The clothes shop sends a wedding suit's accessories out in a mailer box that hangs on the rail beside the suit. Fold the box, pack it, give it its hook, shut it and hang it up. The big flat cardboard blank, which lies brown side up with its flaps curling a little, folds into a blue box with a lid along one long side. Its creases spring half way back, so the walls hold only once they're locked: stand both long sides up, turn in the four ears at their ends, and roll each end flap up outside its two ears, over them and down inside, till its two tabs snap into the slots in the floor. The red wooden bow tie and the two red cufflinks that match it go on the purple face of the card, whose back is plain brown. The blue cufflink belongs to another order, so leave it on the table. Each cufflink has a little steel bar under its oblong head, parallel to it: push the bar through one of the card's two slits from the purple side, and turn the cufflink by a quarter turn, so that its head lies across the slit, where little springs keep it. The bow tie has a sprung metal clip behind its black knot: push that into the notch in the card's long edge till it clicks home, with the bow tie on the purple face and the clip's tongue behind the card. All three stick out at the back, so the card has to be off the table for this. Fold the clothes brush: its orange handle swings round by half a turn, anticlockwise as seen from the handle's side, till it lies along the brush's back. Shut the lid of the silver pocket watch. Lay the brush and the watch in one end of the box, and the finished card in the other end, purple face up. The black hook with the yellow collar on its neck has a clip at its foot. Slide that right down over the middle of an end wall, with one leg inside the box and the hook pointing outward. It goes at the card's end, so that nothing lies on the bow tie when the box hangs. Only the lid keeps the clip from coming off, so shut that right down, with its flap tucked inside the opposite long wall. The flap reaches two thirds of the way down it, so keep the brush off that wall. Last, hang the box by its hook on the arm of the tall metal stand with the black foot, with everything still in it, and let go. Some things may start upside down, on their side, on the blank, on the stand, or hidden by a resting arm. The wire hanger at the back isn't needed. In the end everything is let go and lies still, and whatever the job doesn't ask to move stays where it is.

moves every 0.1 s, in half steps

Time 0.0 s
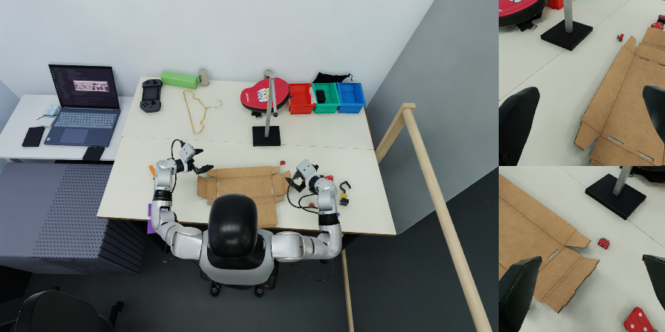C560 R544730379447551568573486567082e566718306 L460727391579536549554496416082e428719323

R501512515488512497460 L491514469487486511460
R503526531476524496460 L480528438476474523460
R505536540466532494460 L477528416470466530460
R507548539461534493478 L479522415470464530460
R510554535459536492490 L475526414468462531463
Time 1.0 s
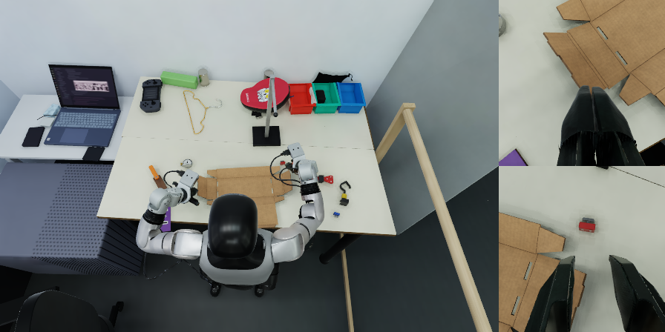C560 R544746395477580555593502536027e554713330 L449742361528581552588500453000e420718309

R505552530489512493500 L499562444472476514500e474462471
R497548528495504495500 L508564483483484504500
R497544528 L515564514494494499500
R493540529 L501566523497496503500
R496522516503498495500 L495544521e506506510
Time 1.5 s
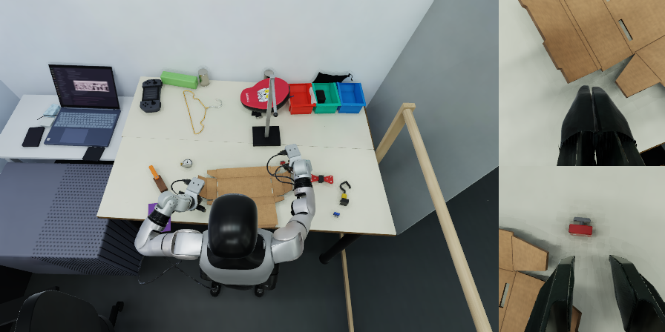C560 R543757399480583552595503532027e548714334 L452755358522586545591498460000e419717307

R500506500503498495500 L489524520e497490512
R504492482505500497500 L485508527
R507490469504506499500 L488506534498500500500
R509486461506508499500 L484504543498502501500
R505480460508508500500 L481506547498502501500
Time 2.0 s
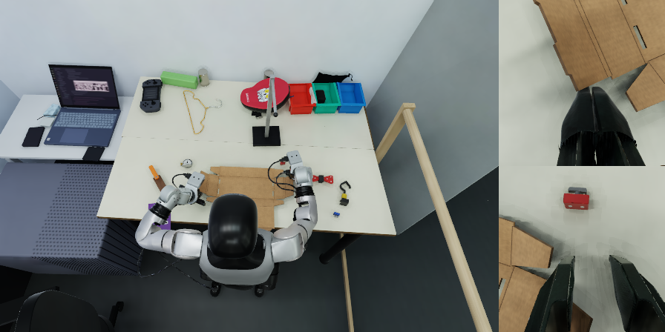C560 R546759392483583553596502528027e551719327 L451756366523586545591498458000e420715313

R507480452508510500500 L479508553497502503500
R507482446506510499500 L478510558497502503500
R504484441506510499500 L482508566499502504500
R498482440506508499500 L487510565
R492486437506510501500 L495508565498502501500
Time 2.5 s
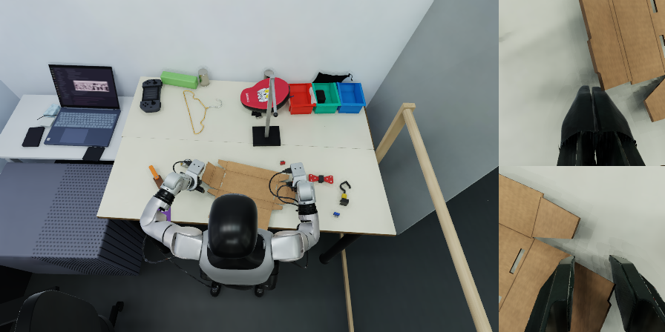C560 R548758378488582556598501519027e553727315 L450756380524587544589498454000e423711324

R492484438506510499500 L495510563498502501500
R487486443506510499500 L496510559499502504500
R486488447506508499500 L498508553499502504500
R478490456505506503500 L500506543
R476490463505506503500 L498504536499502504500
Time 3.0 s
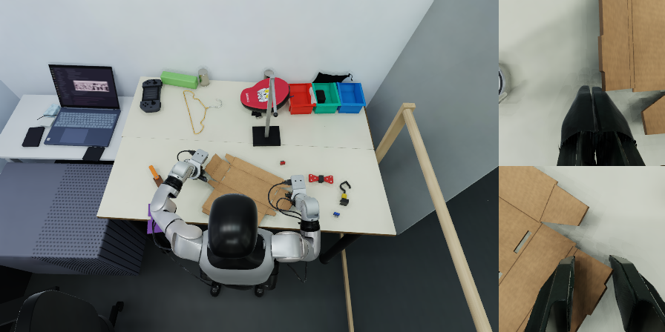C560 R547757366495580560600500509027e554730305 L452757391525587542587498451000e430708333

R482492479 L497504522
R484496490 L491500512
R488466505498484510500 L487468493
R489438512494470517500 L484436482
R472426522491456529500 L484412465510500494500
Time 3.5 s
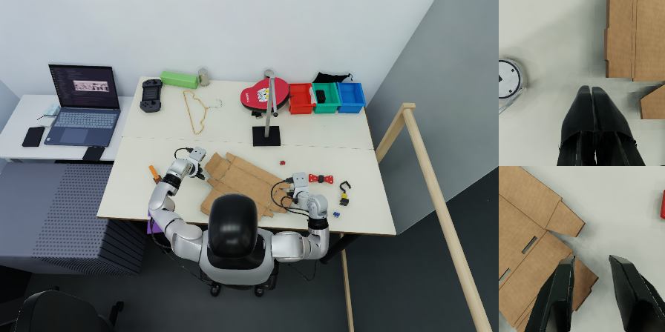C560 R547749367487579559598503518027e559724307 L449752391524588542587500452000e428706331

R453436526487452536500 L487408458517502488500
R436460536487448536500 L485404449534502479500
R433482540486448534500e522418553 L492406447548504470500
R428502545486446534500e500436562 L494406447557504466500
R432514545486448532500 L501394459566504464500
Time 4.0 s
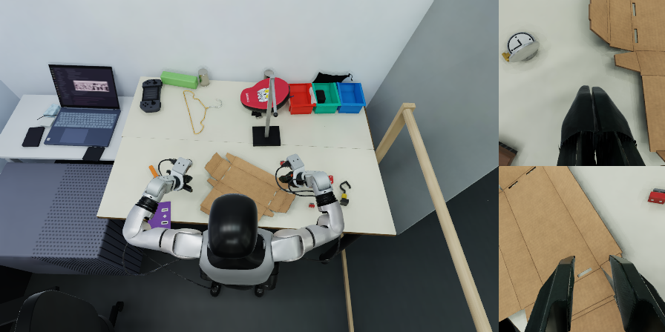C560 R532739377445573540579530554027e566708320 L442740375536573559588496452000e415704309

R439538541485450527500 L497380470574504464500
R450548539488452524500 L491384467574504466500
R470564532490462518500 L482376471577502471500
R486574525493470513500 L473384465573500476500
R503552513497484505500 L479424475548500489500e530538443
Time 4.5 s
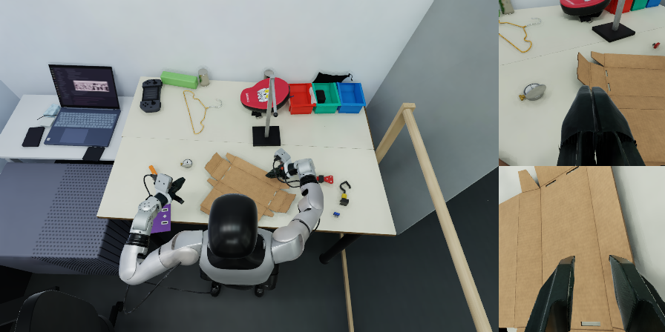C560 R520750384423562514551548571027e552707335 L440722366549527583587494451000e416709283

R507524504500492500500 L489462487523500499500e516520477
R516502502 L497486497507502504500
R501496502 L497500497
R501496502 L494502499
R501496502 L494502499
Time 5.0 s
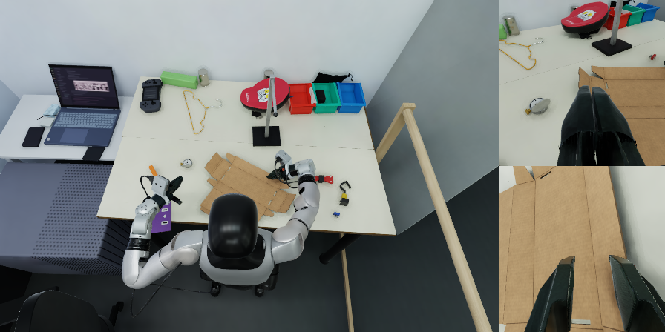C560 R521752385423562512550548572027e549708337 L439718365550521584586498449000e418712281

R499496504 L494502499
R499496504 L496502499
hold
hold
hold
R494512517510500492505
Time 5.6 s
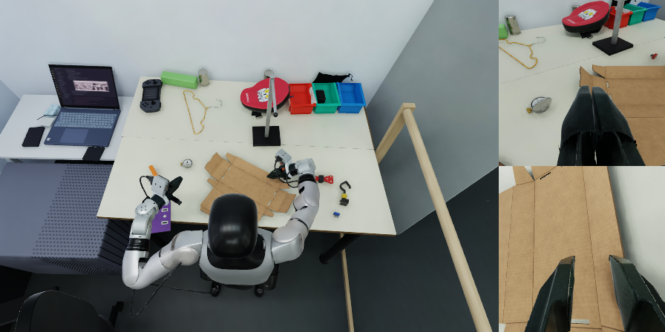C560 R521752385423563513551547572028e549707337 L439719365549521584586498450000e418712281

R491522531517502488505
R491520529517504488500
R495520521513504491500
R488518516508502494500
R487522513505504495500
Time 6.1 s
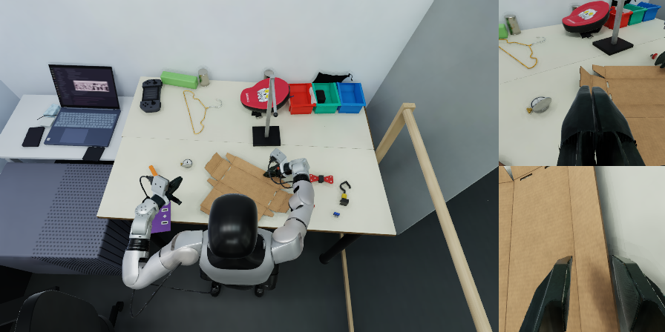C560 R518757390428566519554537576031e545708338 L439719365549521584586498450000e418712281

R491514510
R492510506
R493510504
R489510504
R489510504
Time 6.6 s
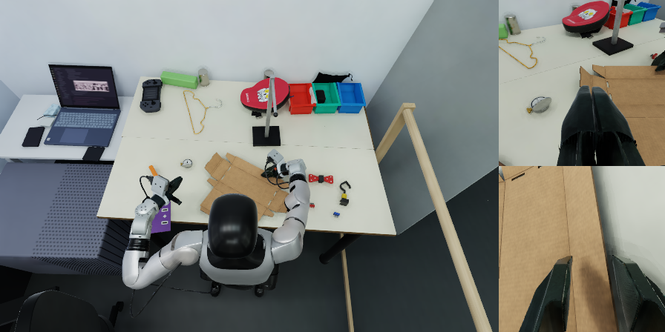C560 R516759391429567521555535576031e542709339 L439719365549521584586498450000e418712281

R491512504
R493508504
R498504501
hold
hold
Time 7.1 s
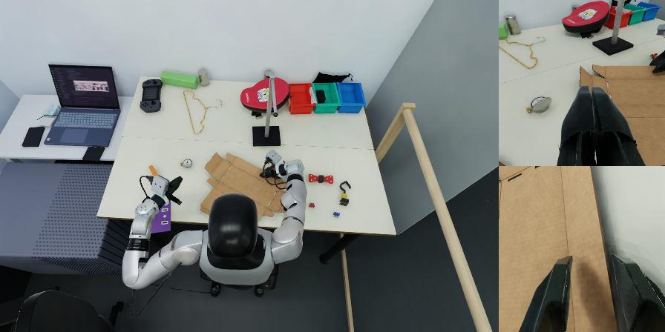C560 R515760391429567521555535576031e540709340 L439719365549521584587498450000e418712281

hold
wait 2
R497492495500500500469
R493484488500500500469
R489482487500500502483
R480492487498500500491
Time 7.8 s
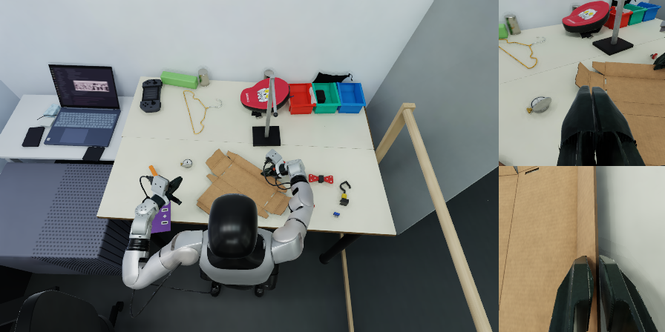C560 R514757390429567521555534576007e546710337 L439719365549521584587498450000e418712281

R486496489498500501493
R490496489498502501494
R490498489505502497500
R490498489510502492500
R492500490518502486500
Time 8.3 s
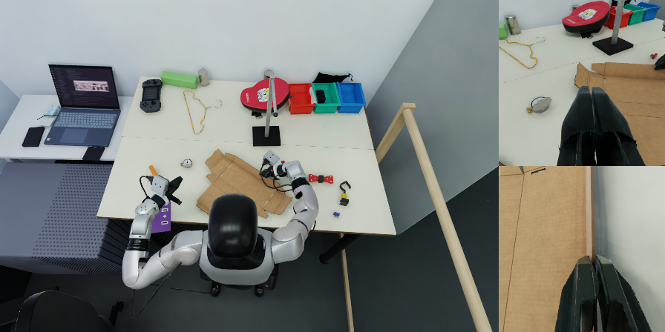C560 R512756388431568524555529578003e550711334 L439719365549521584587498450000e418712281

R492500490523502483500
R492500490525502483498
R492502490523502483498
R490494491527500482498
R492488492530498476498
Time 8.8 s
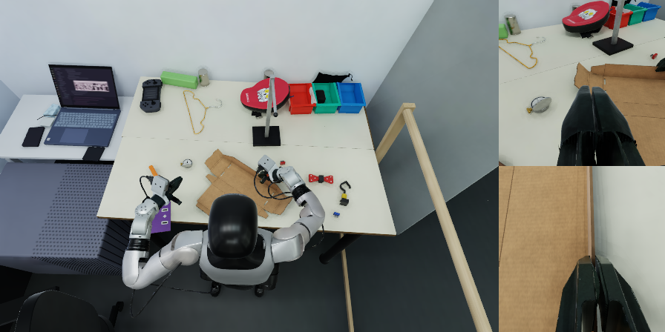C560 R511755387441571538558505581003e555714329 L439719365549521584587498450000e418712281

R490476498535492475499
R490468506537488476499
R491468510536484478499
R490468514536480480499
R490468516537476482499
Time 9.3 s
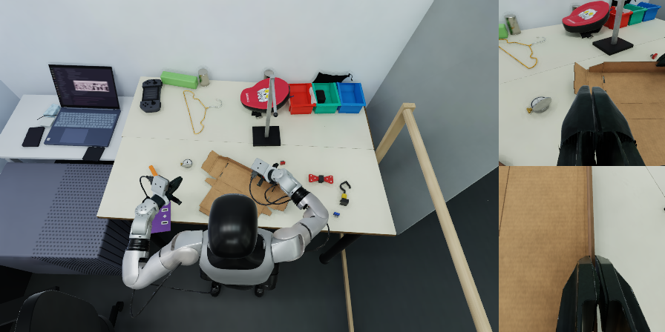C560 R509749387447569549546475585002e557712328 L439719365549521584587498450000e418712281

R490468518537474484499
R490468516537474484499
R489468514538472486499
R489470510538472488499
R490472508537472490499
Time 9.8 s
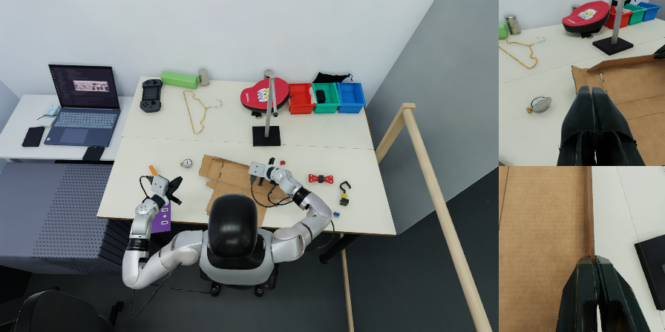C560 R506744390443561555524449582002e559710327 L439719365549521584587498450000e418712281

R493474504539474491499
R496476501541476491499
R497476493545480494499
R495476486545482494499
R493476478547488495499
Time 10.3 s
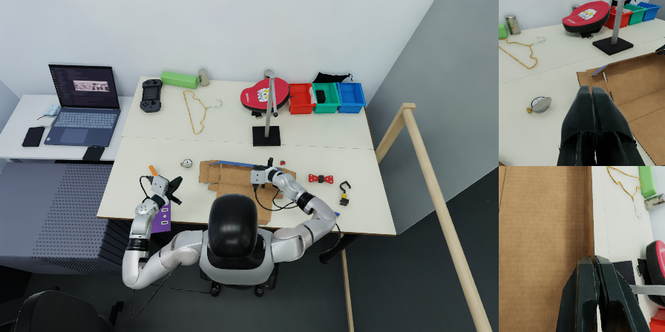C560 R505740388437547561508425566002e563710323 L439719365549521584587498450000e418712281

R494478472548492495499
R496482466548496495499
R496484464548498495499
R495486462548500495499
R495490462548500495499e503528460
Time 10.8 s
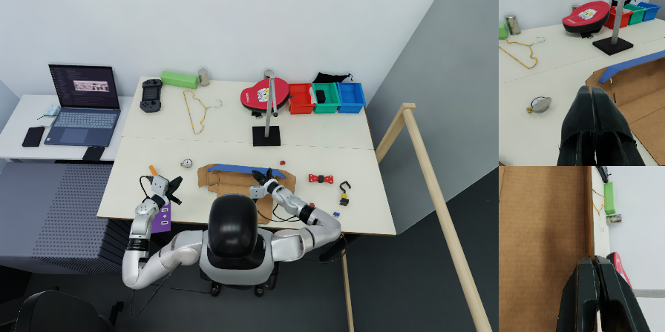C560 R504737381436526573504407536002e566713316 L439719365549521584587498450000e418712281

R495494460550500496499e499530461
R497496460550500496499
R495500460548500495499
R495504460548500495499
R495508460548500495499 L512514501
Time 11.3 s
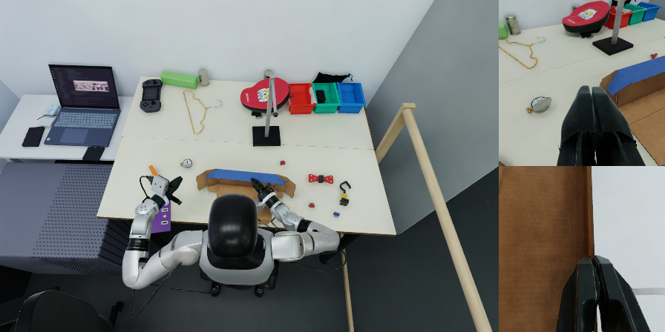C560 R503737372437500577501400501002e565718309 L439719365549521584587498450000e418712281

R498514458548500495499 L525528500
R497516470531500497499 L537538501
R500518484513500497499 L541538500
R498514491490500500499 L539536499
R500510492477500501499 L535532498
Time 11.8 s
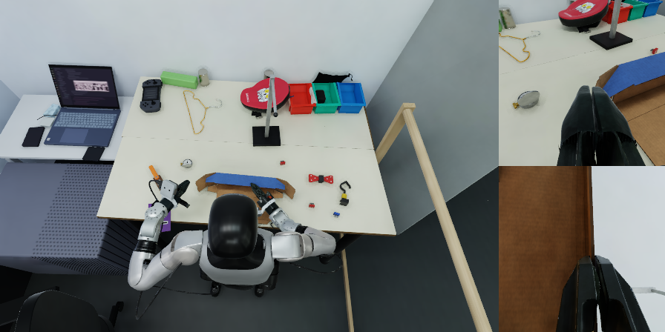C560 R503738369436489576499401485002e563722307 L445726365549521585587497451000e421716280

R500508492473500502499 L531524499
R499506494479500501499 L523514499
R499508496481502502499 L521512499
R499506496483502502499 L519510498
R501504494483500502499 L521510499
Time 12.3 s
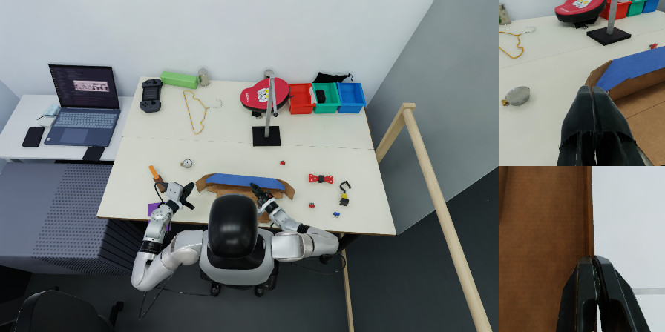C560 R503738368437498577500400497002e565720307 L448730365549522585587498451000e422718280

R501504494483500502499 L521510499
R501504496483500502499 L521510499
R501506496483502502499 L519510498
R501506496487502501499 L516506500
R501506496492502500499 L512502501
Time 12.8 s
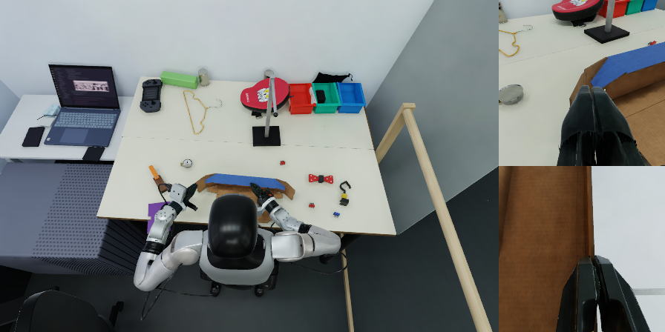C560 R503737368436504577501400505002e566718307 L451732365549522585587498450000e423720280

R501506496 L508500500
R501506496 L506498499
R501508496 L506498499
R501508496 L506500499
R501506496 L506500499
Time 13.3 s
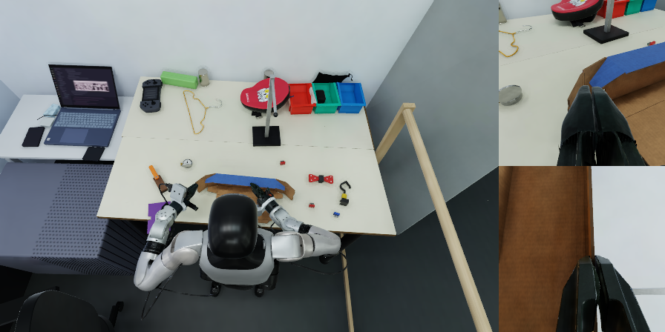C560 R503737368437504577501400506002e566718306 L451733365549521584587498450000e423720280

R501506496 L504498499
R500504498
R502504499
hold
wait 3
L508500516493496503500
